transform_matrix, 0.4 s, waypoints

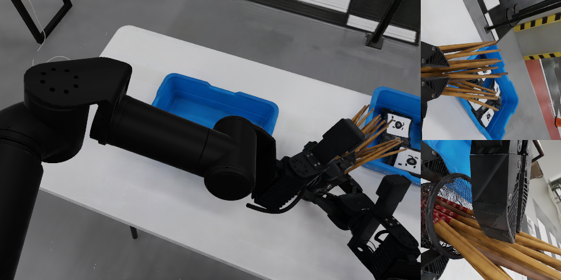R 515 -55 94, 64 66 -41, 55 -75 -36, 86. L 534 -91 181, 71 -45 -53, -56 -83 -5, 16. Camera 136 43 835, 42 18 -89, 40 -92 0
right matrix: 0.544 0.548 0.635 0.515 -0.006 -0.755 0.656 -0.055 0.839 -0.361 -0.407 0.094; gripper: 0.086
left matrix: 0.421 -0.560 0.714 0.534 -0.333 -0.827 -0.453 -0.091 0.844 -0.047 -0.535 0.181; gripper: 0.016

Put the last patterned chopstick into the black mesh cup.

right matrix: 0.525 0.557 0.644 0.514 0.013 -0.762 0.648 -0.055 0.851 -0.332 -0.407 0.092; gripper: 0.045
left matrix: 0.423 -0.556 0.715 0.490 -0.332 -0.830 -0.449 -0.031 0.843 -0.047 -0.536 0.212
